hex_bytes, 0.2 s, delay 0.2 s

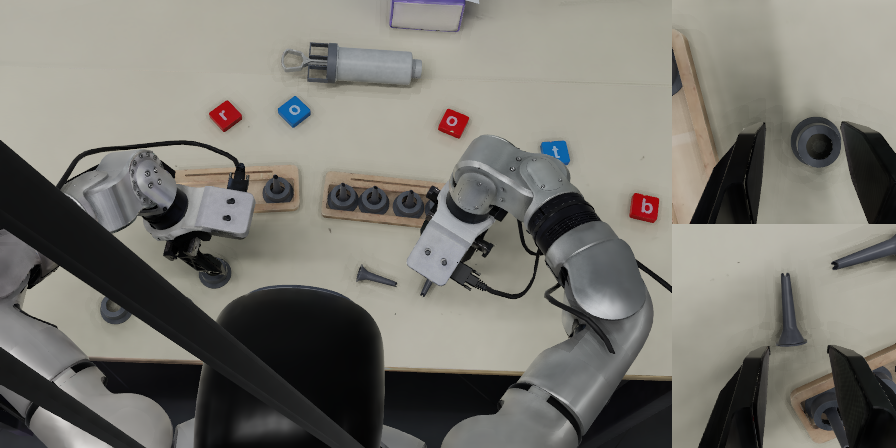R 124 908 367, -15 98 -12, -85 -7 53, 34. L -132 909 368, 45 89 -10, -18 -3 -98, 43. Camera 955, 0 91 40, 100 0 0

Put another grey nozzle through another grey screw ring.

80280280A84A7C67BF9907C88377EE7EF80181C7A9
